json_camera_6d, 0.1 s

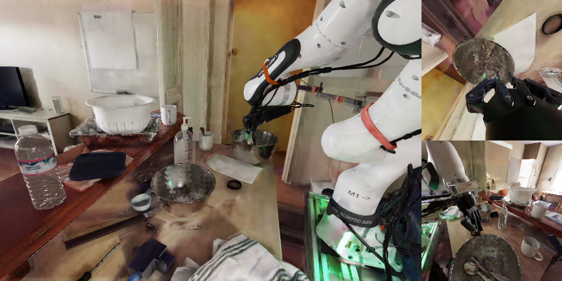R 190 -47 953, -13 69 71, -83 31 -46, 32. Camera 505, 4 -93 -38
{"arm": {"position": [0.190, -0.047, 0.953], "rotation": [0.540, 0.649, -0.536, -0.832, 0.313, -0.459], "gripper": 0.032}}

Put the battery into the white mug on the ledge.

{"arm": {"position": [0.187, -0.036, 0.918], "rotation": [0.676, 0.589, -0.443, -0.726, 0.428, -0.538], "gripper": 0.032}}
